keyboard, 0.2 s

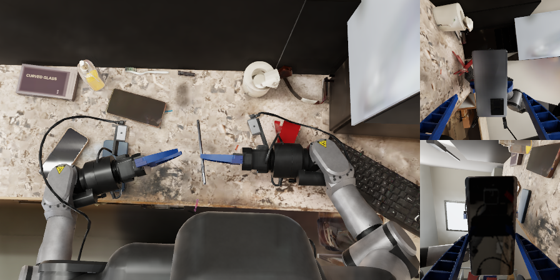R -9 1001 147, -100 2 6, 2 99 11, 73. L -88 1001 157, 96 -5 28, -2 -99 -10, 102. Camera 1164, 0 98 19, 100 0 0

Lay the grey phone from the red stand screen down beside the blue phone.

R> x21
